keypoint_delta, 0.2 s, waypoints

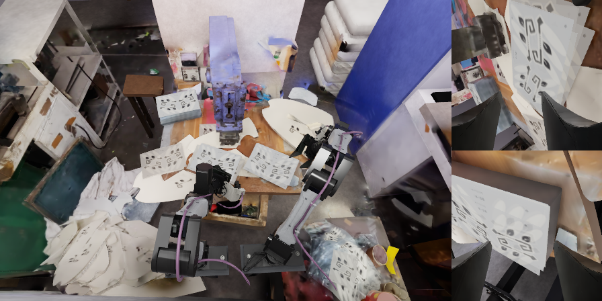R 299 935 482, -46 85 26, 73 53 -44, 69. L -49 912 418, 43 62 65, -21 77 -60, 44. Camera 1014, -1 87 50, 100 2 0

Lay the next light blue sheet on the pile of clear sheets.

R500500500503501499495498502 L502496501500503497501496502
